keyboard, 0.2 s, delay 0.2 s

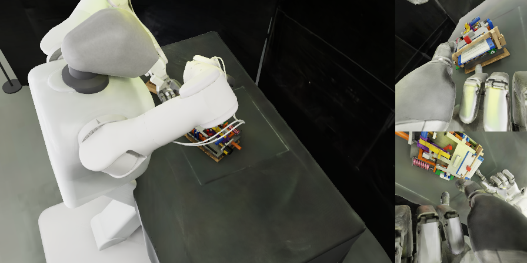R 73 1012 917, -3 99 -11, -86 -8 -50, 24, tips -48 -79 197, -45 -110 197, -27 -77 97, -8 -80 92, 11 -86 81. L -30 1131 989, 58 2 -82, -14 99 -8, 60, tips -55 59 198, -55 131 198, -27 78 98, -5 79 94, 13 85 84. Camera 1223, 1 80 61, 100 -1 0

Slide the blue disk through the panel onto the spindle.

R> z3 L> d2 r6 s3 k2 z14 index 0 1 0
